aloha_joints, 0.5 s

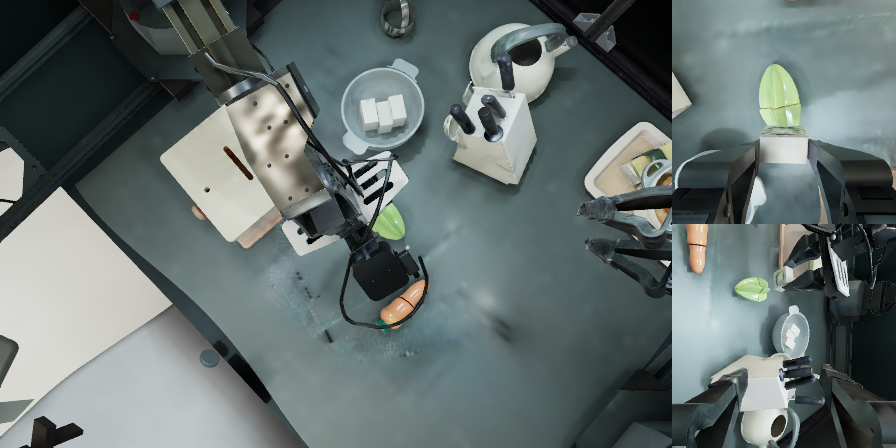R joints -38 -25 36 47 52 29, 90 -131 254, -18 74 -65, 2 67 75, 55. L joints -12 12 14 19 60 -9, -27 61 97, 25 -14 -96, -94 21 -27, 36. Camera -123 10 713, 9 9 -99, 70 -72 0
[-0.217, 0.216, 0.236, 0.327, 1.046, -0.159, 0.57, -0.656, -0.434, 0.634, 0.817, 0.913, 0.502, 0.87]

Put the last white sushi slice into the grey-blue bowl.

[-0.120, 0.046, 0.420, 0.361, 0.993, 0.055, 0.00, -0.656, -0.434, 0.634, 0.817, 0.913, 0.502, 0.88]
